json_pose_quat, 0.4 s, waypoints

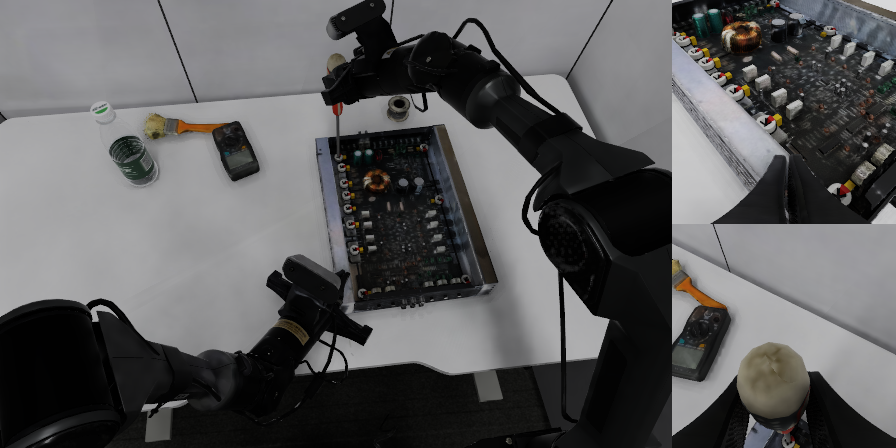R 538 -82 215, 62 48 -62, 59 -81 -4, 28. L 272 -61 62, 72 -53 -45, -60 -80 0, 0. Camera 16 -33 700, 48 -4 -87, -9 -100 0
{"right": {"position": [0.538, -0.082, 0.215], "rotation": [0.153, -0.857, -0.271, -0.410], "gripper": 0.028}, "left": {"position": [0.272, -0.061, 0.062], "rotation": [0.163, 0.808, -0.269, 0.499], "gripper": 0.000}}

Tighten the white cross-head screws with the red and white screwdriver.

{"right": {"position": [0.532, -0.086, 0.185], "rotation": [0.093, -0.902, -0.164, -0.389], "gripper": 0.000}, "left": {"position": [0.262, -0.050, 0.037], "rotation": [0.148, 0.827, -0.283, 0.463]}}
